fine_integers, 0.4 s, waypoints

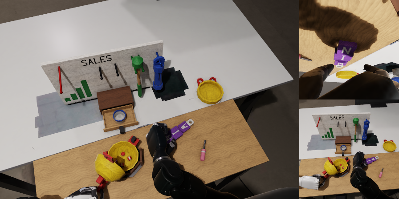R 440 -67 52, 36 -51 -78, 82 57 0, 51, tips -31 75 171, -33 144 178, -32 98 117, -52 101 114, -69 103 109. L 319 190 54, 61 -58 -54, -69 -72 1, 7, tips -7 95 171, -7 128 182, 6 98 122, 25 101 123, 44 103 122. Camera 141 72 862, 48 -13 -87, -25 -97 0
44048,-6719,5207,11622,22291,-4046,5131,-3079,7539,17130,-3257,14376,17827,-3247,9835,11689,-5154,10094,11380,-6949,10288,10856,31921,18959,5388,23002,-9194,12542,730,-685,9460,17090,-663,12797,18174,616,9807,12231,2550,10058,12333,4392,10314,12238

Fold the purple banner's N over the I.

43803,-6862,3807,11791,22339,-4108,5065,-3079,7625,17124,-3257,14293,17820,-3247,9835,11688,-5154,10094,11380,-6949,10288,10856,31992,19053,5317,23046,-9181,12577,0,-685,9459,17090,-664,12765,18160,616,9808,12229,2550,10058,12333,4392,10314,12238
